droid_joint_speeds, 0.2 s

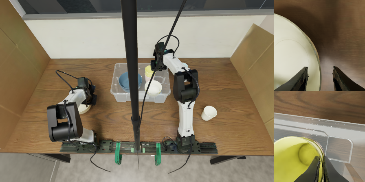R joints 14 122 108 -48 -4 7, 508 -119 138, 42 17 -89, 14 -98 -13, 6. L joints 10 78 42 -32 -3 16, 277 318 70, 33 13 -93, -4 -99 -16, 36. Camera -190 -15 882, 56 3 -83, 2 -100 -2

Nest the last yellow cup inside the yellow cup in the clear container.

[0.00, -0.01, -0.02, 0.00, 0.02, 0.03, 0.66, 0.00, -0.03, -0.04, 0.04, -0.01, 0.00, 1.00]
